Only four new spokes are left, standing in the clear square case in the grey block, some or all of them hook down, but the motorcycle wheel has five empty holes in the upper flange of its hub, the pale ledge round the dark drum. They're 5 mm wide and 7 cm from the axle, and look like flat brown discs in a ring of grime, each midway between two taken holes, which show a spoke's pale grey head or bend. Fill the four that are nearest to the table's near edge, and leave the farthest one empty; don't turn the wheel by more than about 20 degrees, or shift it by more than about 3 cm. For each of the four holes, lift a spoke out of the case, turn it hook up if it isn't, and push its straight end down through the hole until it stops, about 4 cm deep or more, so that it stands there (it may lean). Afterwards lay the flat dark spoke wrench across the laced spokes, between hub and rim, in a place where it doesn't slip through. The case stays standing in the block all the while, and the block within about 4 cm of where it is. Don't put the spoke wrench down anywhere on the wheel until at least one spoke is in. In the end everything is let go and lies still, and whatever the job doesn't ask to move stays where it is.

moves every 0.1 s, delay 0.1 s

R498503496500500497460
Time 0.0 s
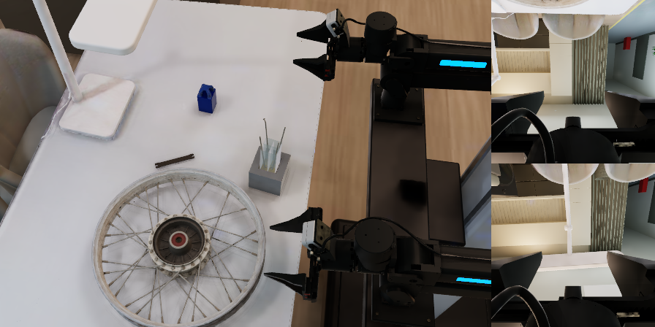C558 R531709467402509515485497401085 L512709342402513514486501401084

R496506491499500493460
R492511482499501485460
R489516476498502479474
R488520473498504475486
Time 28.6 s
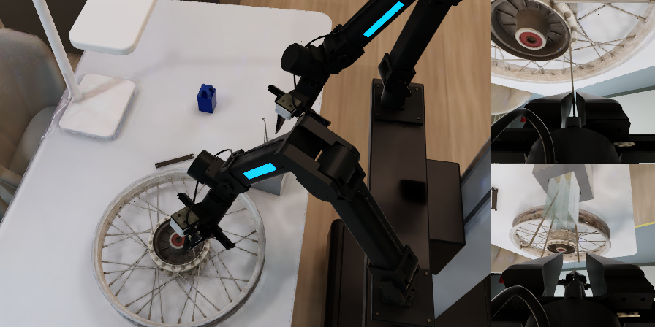C558 R523745429455575452578506437026 L467754359446567450566497425001

L498500495
L499500496
L499500496
L499500496
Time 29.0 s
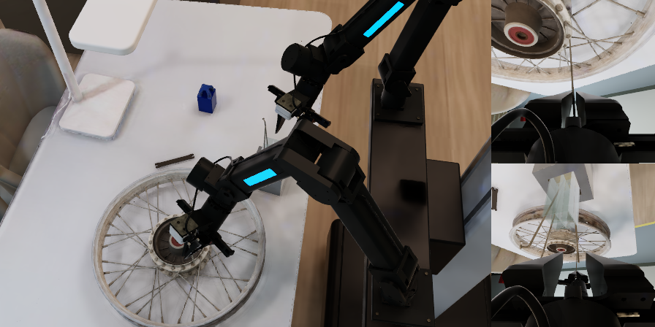C558 R523745429455575452578506437026 L467755356446567450566498425001

L499501496
hold
L499499502
L499498503
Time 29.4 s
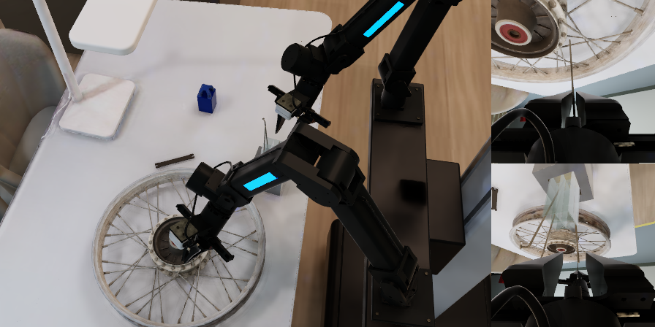C558 R523745429455575452578506437026 L467756354446567450566498425001

L500498504
L500498504
L500498503
L500499503
hold
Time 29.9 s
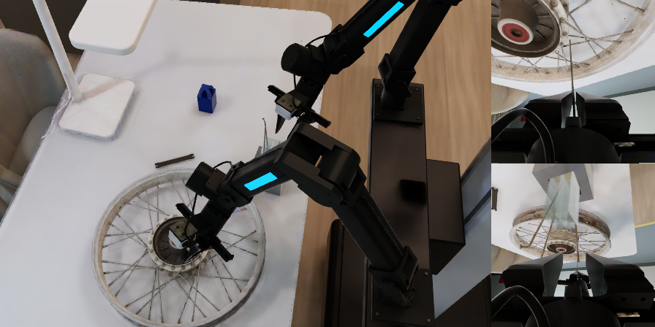C558 R523745429455575452578506437026 L467755354445568451566499425001

L500502502
L499504502
L500506504
L500508505
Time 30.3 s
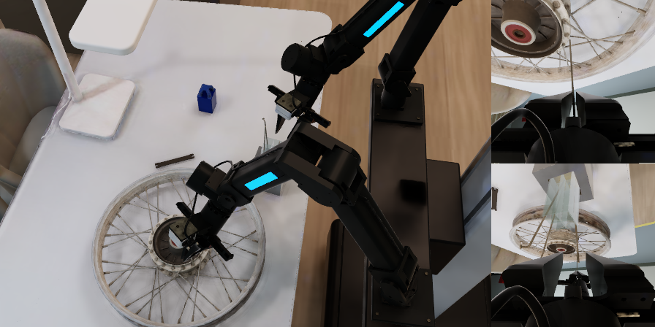C558 R523745429455575452578506437026 L467756355445568451565499424001

L500506504
L498504499
L497504495
L497504495
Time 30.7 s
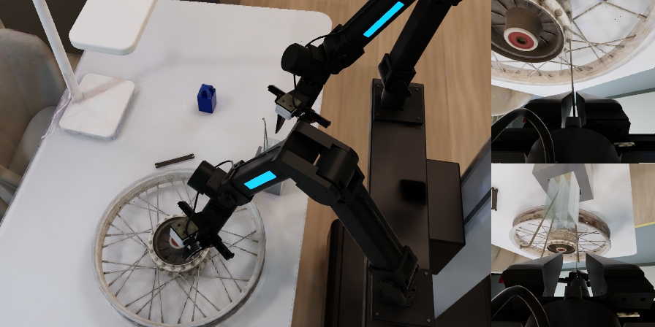C558 R523745429455575452578506437026 L467757356444568452565499424001

L499505499
L502505503
L502505505
L500504501
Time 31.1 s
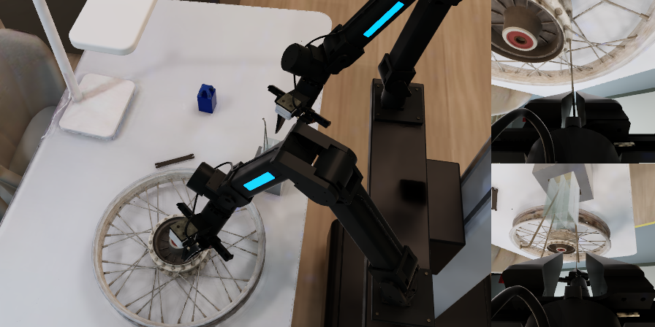C558 R523745429455575452578506437026 L467758356444568452565499424001

L498505495
L498505495
L500505499
L502505503
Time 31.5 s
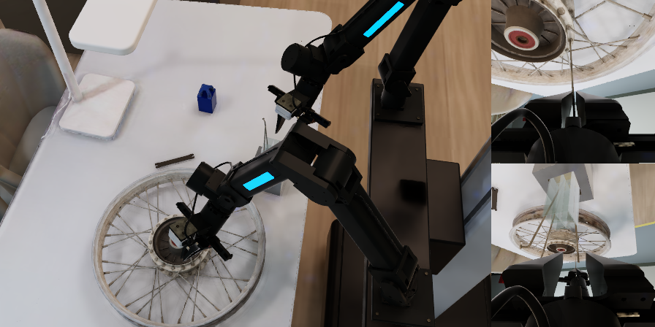C558 R523745429455575452578506437026 L466758356444567452565500424001

L502505504
L500504500
L499505497
L499505496
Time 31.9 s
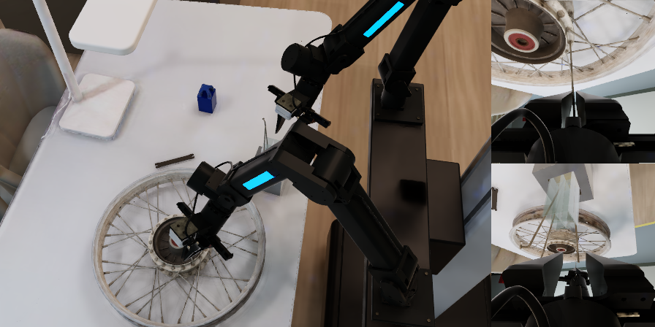C558 R523745429455575452578506437026 L466758356444567451565499424001

L500505500
L502505503
L502505504
L500504500
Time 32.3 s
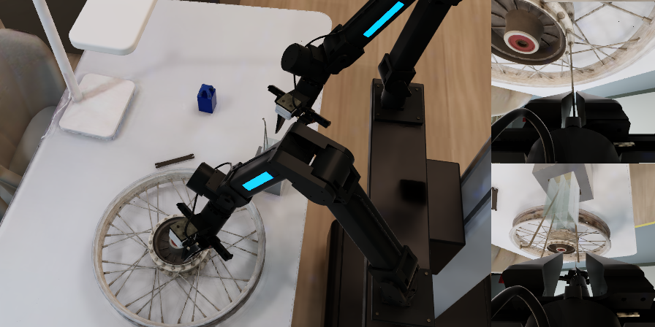C558 R523745429455575452578506437026 L466759356444567451565499424001

L499505497
L499505497
L500506500
L502506503
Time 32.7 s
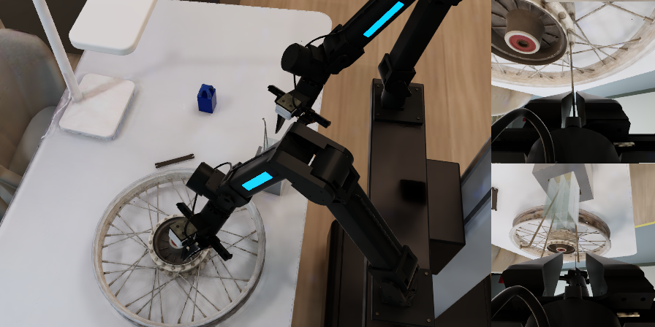C558 R523745429455575452578506437026 L466759356444567452565499424001

L502505504
L500504501
L499505497
L499505497
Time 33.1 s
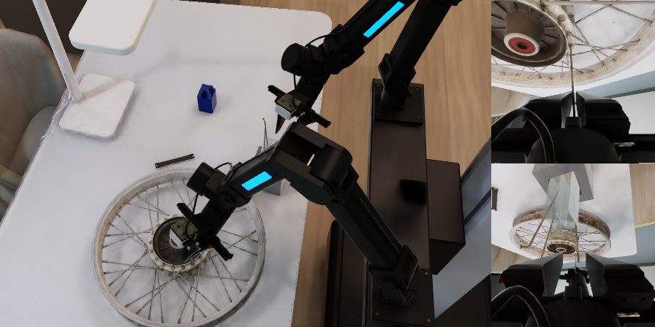C558 R523745429455575452578506437026 L466760357444567451565499424001

L500505500
L501505504
L502505505
L500504501
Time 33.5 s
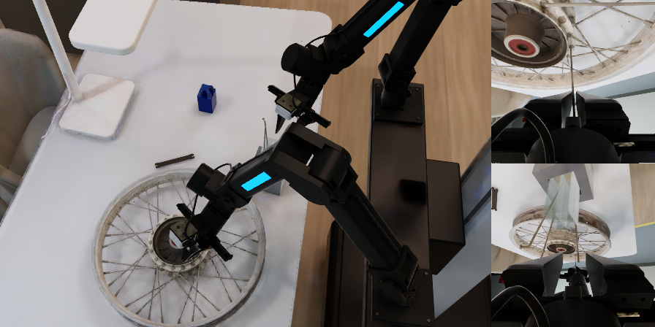C558 R523745429455575452578506437026 L466761357444567451565499424001

L499505497
L499505497
L500506501
L501506504
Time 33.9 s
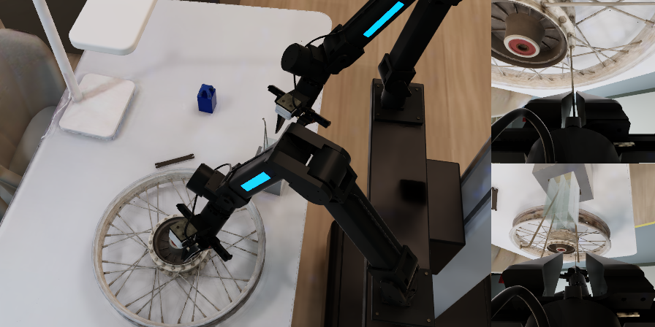C558 R523745429455575452578506437026 L466761357444567451565499424001

L502505505
L500504501
L499505497
L499505497
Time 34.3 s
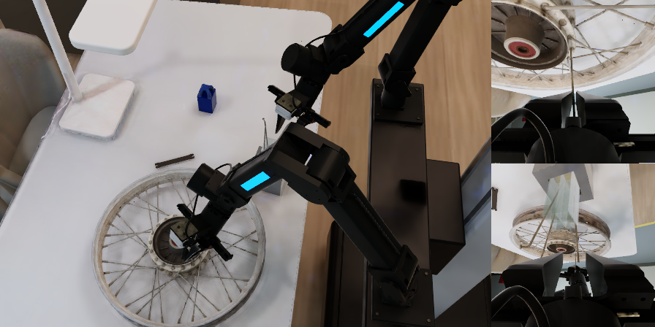C558 R523745429455575452578506437026 L466762357445567451565499424001

L500507499
L501508502
L501510501
L501511500
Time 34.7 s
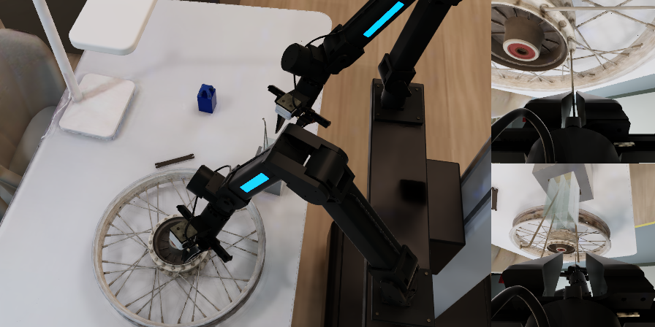C558 R523745429455575452578506437026 L466763357445568451565499424001

L500510500
L500510499
L500510499
L500510499
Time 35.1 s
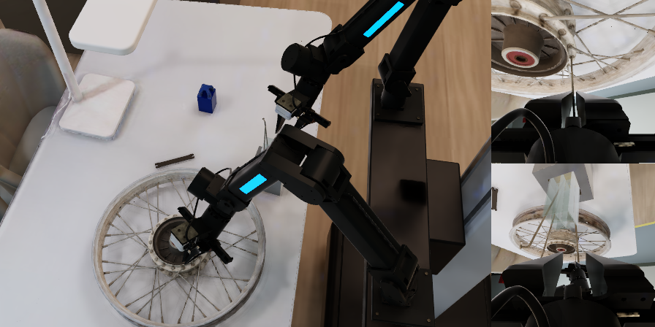C558 R523745429455575452578506437026 L466766357445568451565499424001

L500510499
L500511499
L500508499
L500506499
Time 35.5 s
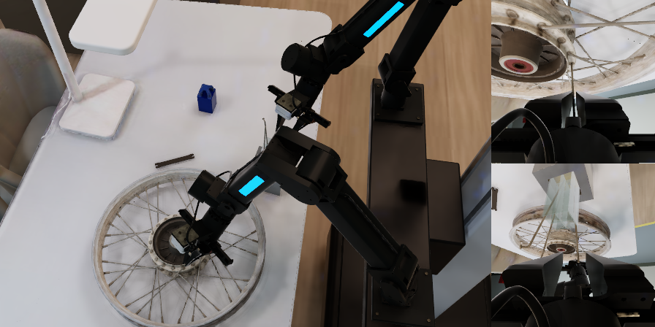C558 R523745429455575452578506437026 L466768357445568451565499424001

L500506499
L500508499
L500508499
L500507499
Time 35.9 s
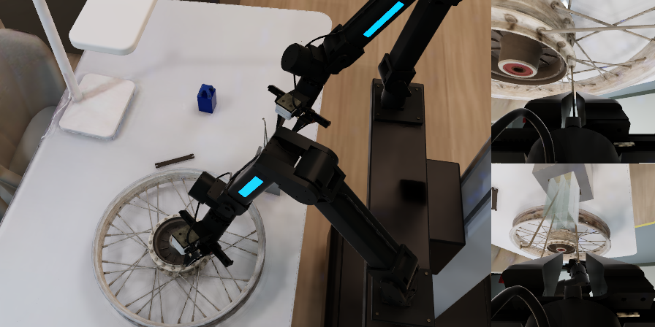C558 R523745429455575452578506437026 L466769357444568451565499424001

L500508499
L500500500500500500499
L500500500
hold
